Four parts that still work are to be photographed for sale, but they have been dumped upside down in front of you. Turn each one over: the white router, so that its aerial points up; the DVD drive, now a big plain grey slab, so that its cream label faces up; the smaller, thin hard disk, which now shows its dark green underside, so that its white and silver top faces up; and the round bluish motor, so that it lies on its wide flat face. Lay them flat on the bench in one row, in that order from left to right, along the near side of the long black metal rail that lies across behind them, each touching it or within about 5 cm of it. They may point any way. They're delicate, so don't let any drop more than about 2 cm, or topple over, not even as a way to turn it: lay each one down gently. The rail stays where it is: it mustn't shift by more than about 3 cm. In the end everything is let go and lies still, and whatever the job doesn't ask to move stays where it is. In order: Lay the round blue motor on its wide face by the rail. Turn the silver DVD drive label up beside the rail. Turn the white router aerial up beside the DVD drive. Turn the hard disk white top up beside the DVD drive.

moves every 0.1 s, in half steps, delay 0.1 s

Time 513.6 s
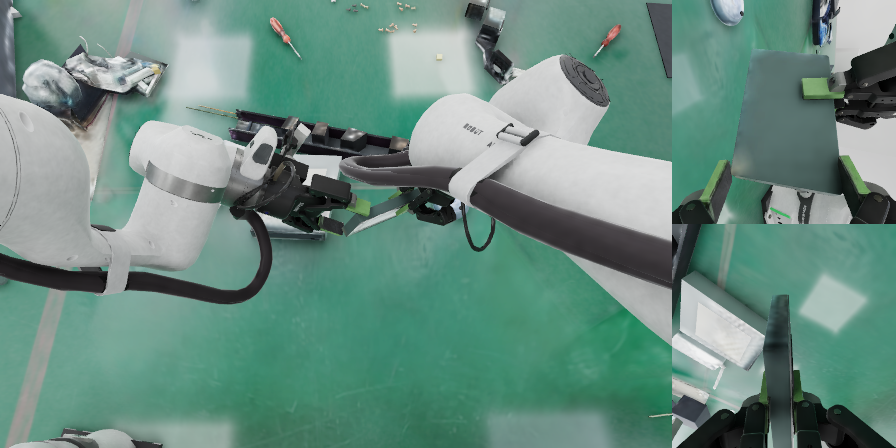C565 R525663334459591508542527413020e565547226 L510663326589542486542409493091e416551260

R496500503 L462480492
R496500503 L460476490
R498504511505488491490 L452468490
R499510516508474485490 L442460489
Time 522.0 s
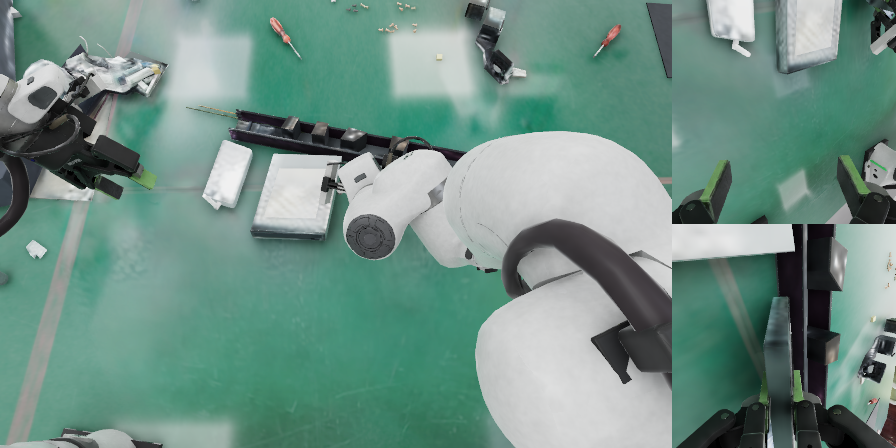C565 R526698368517570569518428567020e548568259 L421657337556583492582444488091e398545237

R491518491496494499490
R489514492498494498490
R489512494
R489510494
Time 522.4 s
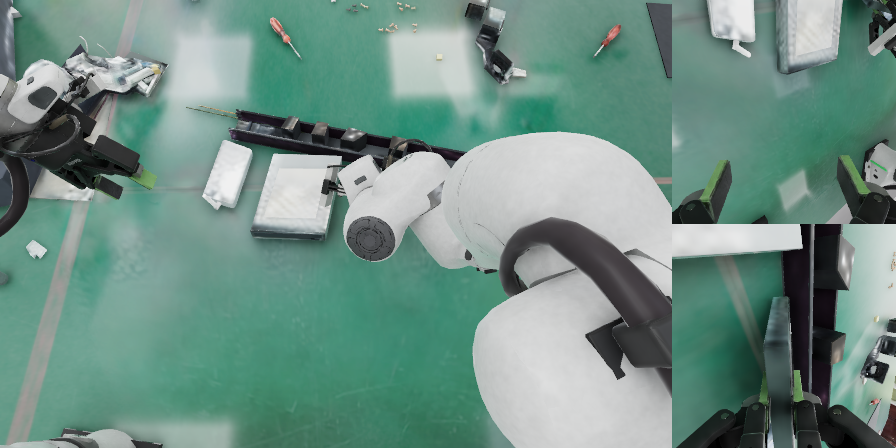C565 R526699367517570569518429568020e548569260 L421657337555583492582444488091e398545237

R489510494
R489510494
R491508495
R495506497
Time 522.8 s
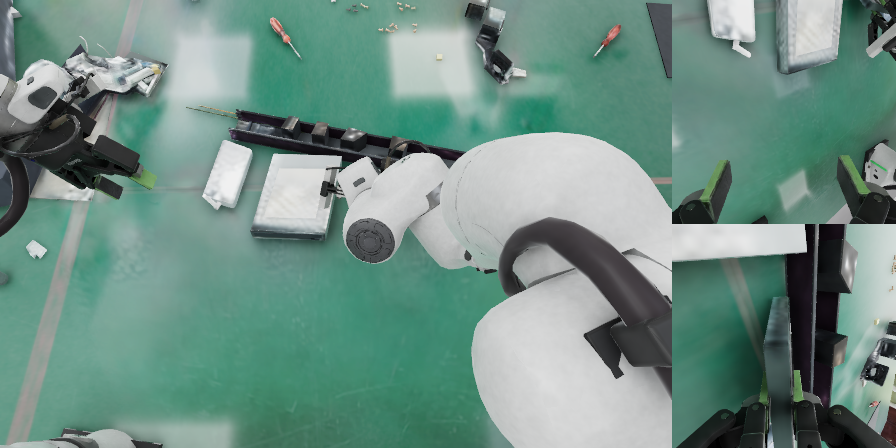C565 R525700367517570569517429568020e548569260 L421657337555583492582444488091e398545237

hold
hold
hold
hold
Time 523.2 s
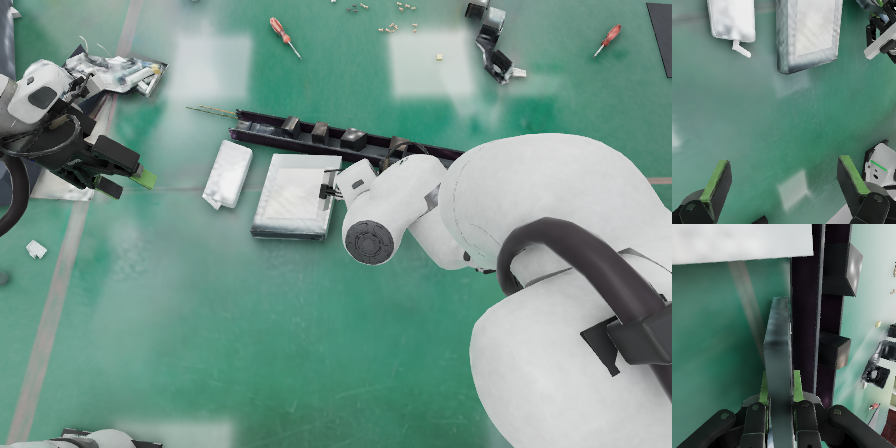C565 R525700367516570569516429569020e547569260 L421657337555583492582444488091e398545237

R499500494498500502514
R498502488498500502513
R498508488498500502527
R498512488498500502519
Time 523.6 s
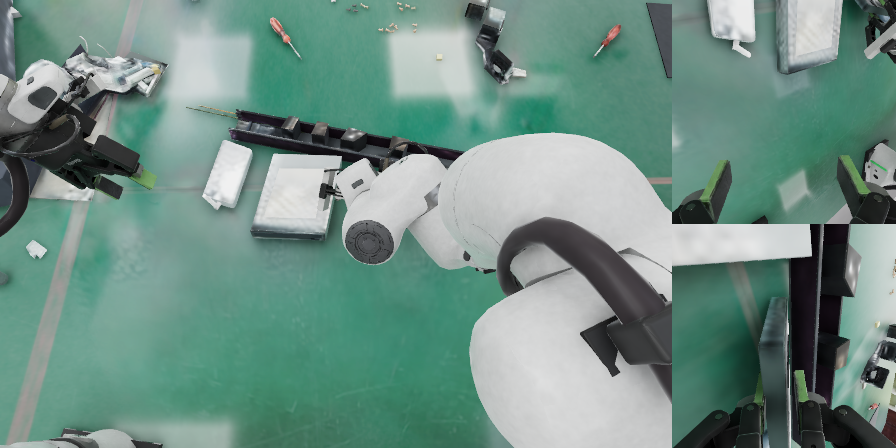C565 R525700367516570569516429568031e547569260 L421657337555583492582444488091e398545237

R500518490498502500525
R501524492498502500515
R500530490498502500513
R500536488
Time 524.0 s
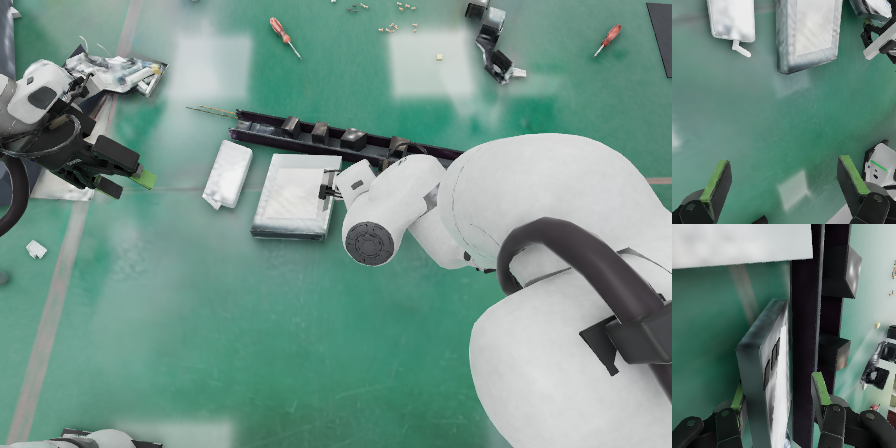C565 R524701367516570570516429568059e547569260 L421657337555583492582444488091e398545237

R502534486
R502530486
R501522482
R500516476
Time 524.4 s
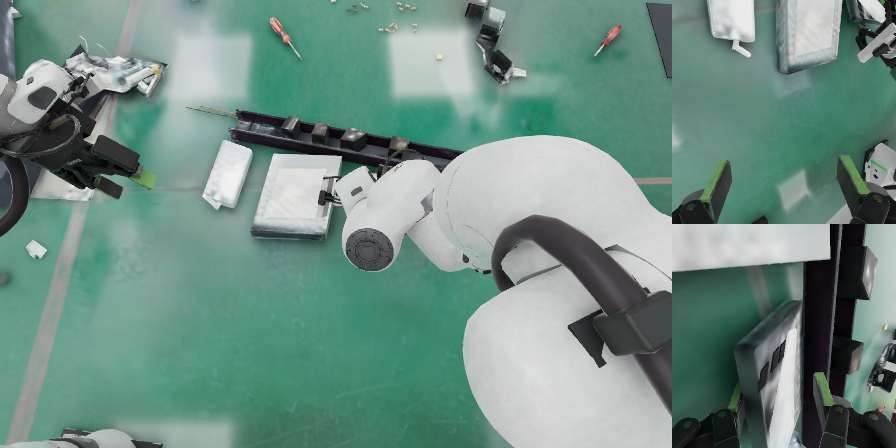C565 R524704365515571569516429569060e547570261 L421657337555583492582444488091e398545237

R499512470
R500508464
R501506457
R500504451
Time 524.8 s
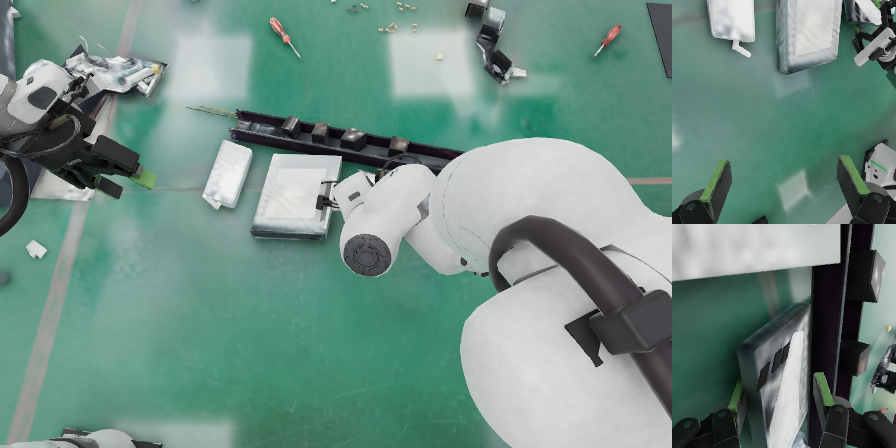C565 R522706363514571569516430569060e546570261 L421657337555583492582444488091e398545237

R502498447
R503494443
R503470445
R505452442
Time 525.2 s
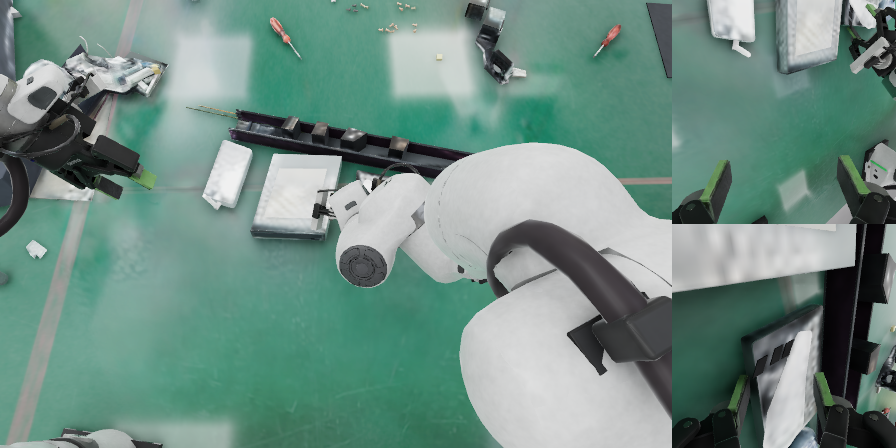C565 R521706359514571569516430569060e546569260 L421657337555583492582444488091e398545237

R509438442
R515432439
R528432437497504494500
R538436435497504494500
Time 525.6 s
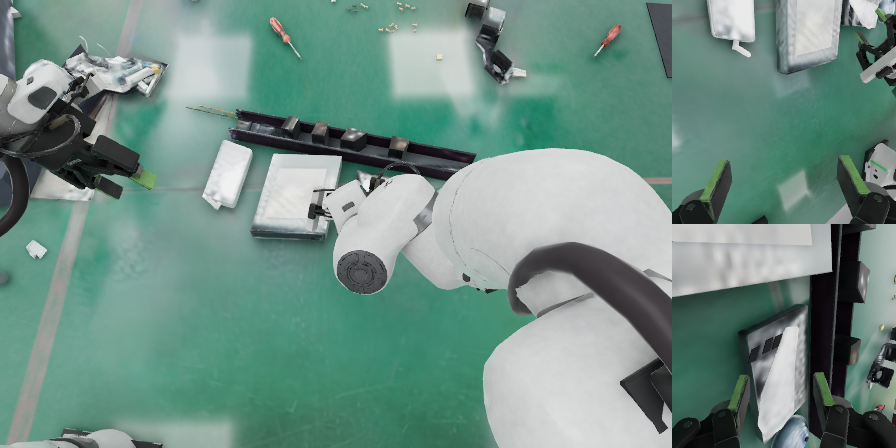C565 R519697355513570570517429568060e548563254 L421657337555583492582444488091e398545237

R557444436497504494500
R573450438495504495500
R588458441495504493500
R594464442493504495500
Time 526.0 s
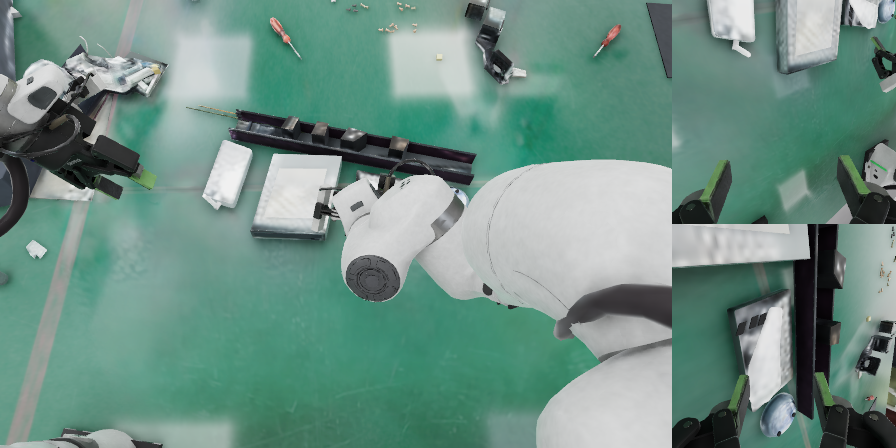C565 R525688351514569571517428567060e553557246 L421657337555583492582444488091e398545237

R594466442493502497500
R590468443493500497500
R588468443493498497500
R584468444494498499500
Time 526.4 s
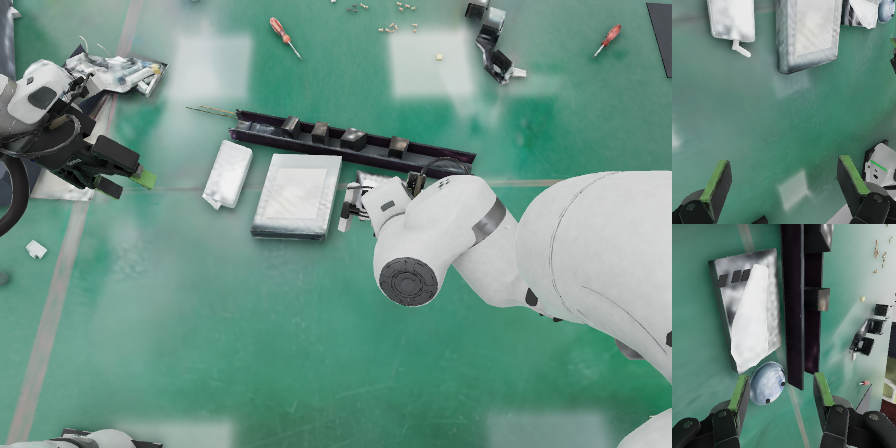C565 R536683349516569571517427567060e558553241 L421657337555583492582444488091e398545237

R582468444494498499500
R583468446494500499500
R581468447494500499500
R578468445494498501500
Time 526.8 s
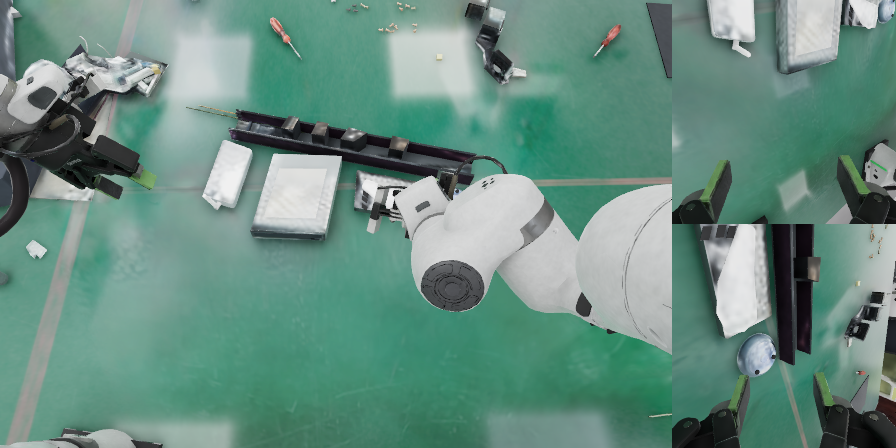C565 R547678346516569571517427567060e563550234 L421657337555583492582444488091e398545237

R578468445494498501500
R578468445494498501500
R577468447
R575468448
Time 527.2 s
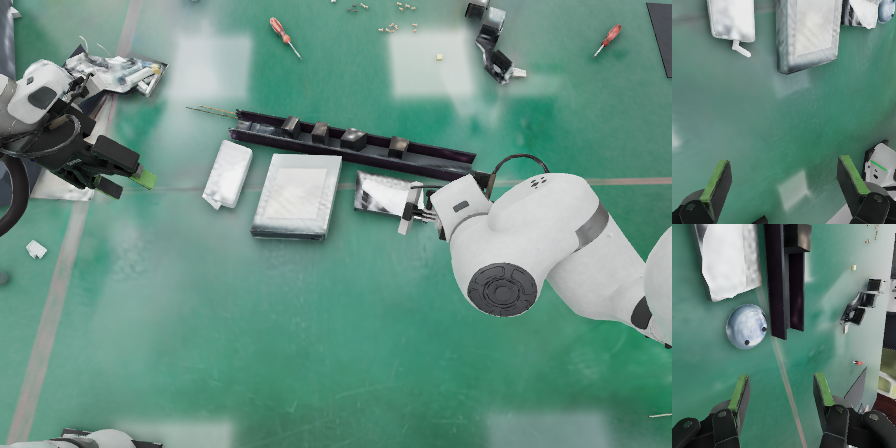C565 R560672342516569570516428567060e568547227 L421657337555583492582444488091e398545237

R573470448
R571470448
R567472449
R557476452
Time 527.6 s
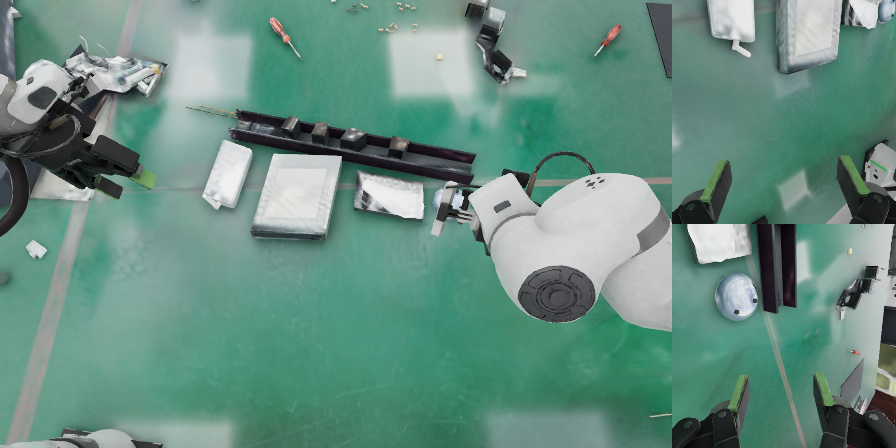C565 R570668340517569570516428567060e571546222 L421657337555583492582444488091e398545237

R546480456
R528490461
R521494464
R517496465
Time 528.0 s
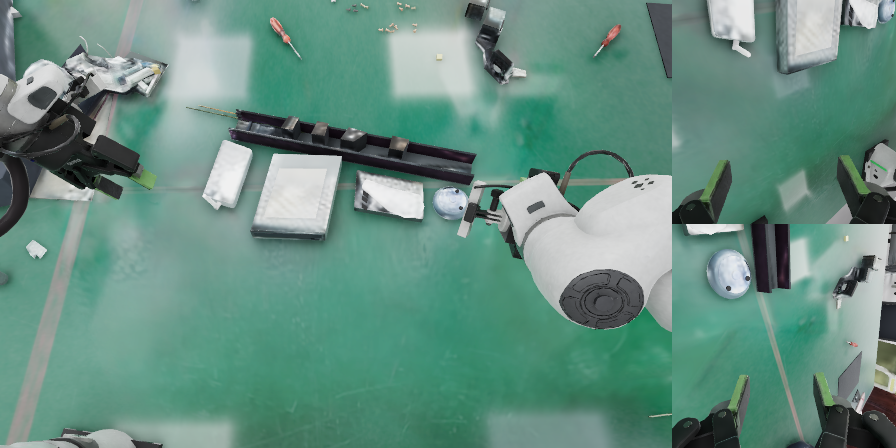C565 R578663337517569570516428567060e574546217 L421657337555583492582444488091e398545237

R517498467
R517498467
R517498467
R515498467
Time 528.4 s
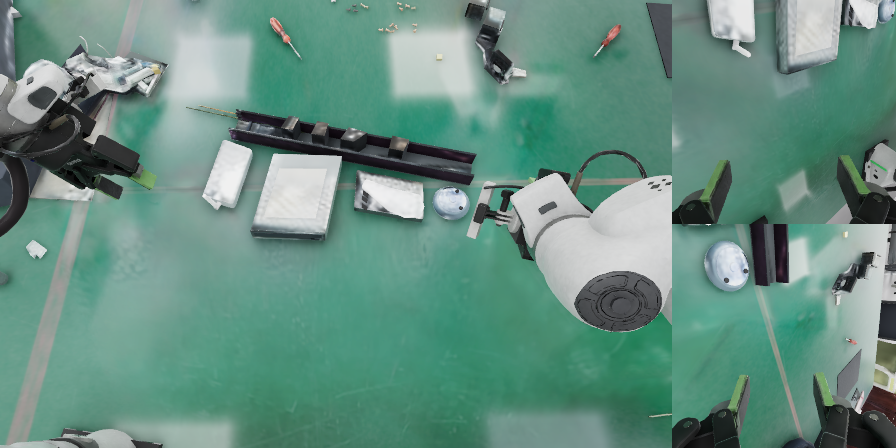C565 R581662336517569570516428567060e574545215 L421657337555583492582444488091e398545237

R513496468
R509498470
R505502471
R500504472
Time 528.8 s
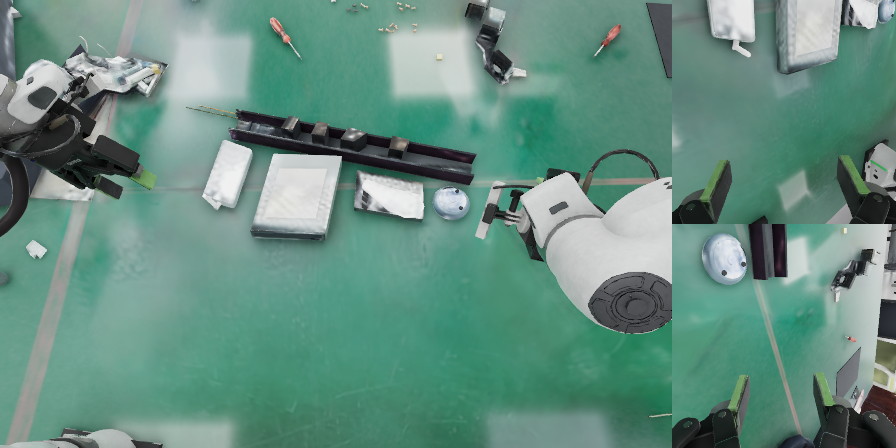C565 R583661336517569570516428567060e575545214 L421657337555583492582444488091e398545237

R498506472
R496508472
R496508474
R498504478
